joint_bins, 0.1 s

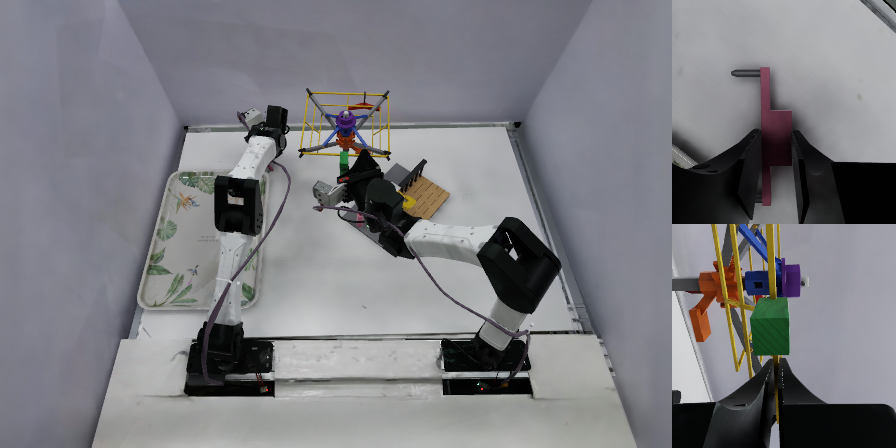R joints 47 99 57 42 27 -90, 415 -13 263, 94 35 -2, 2 2 100, 4. L joints -9 155 139 -39 -33 -40, 624 281 19, 55 46 -70, 66 -75 3, 24. Camera -173 54 959, 50 0 -87, -1 -100 0

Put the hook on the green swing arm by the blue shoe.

128 128 128 128 128 128 0 129 117 115 134 139 126 0
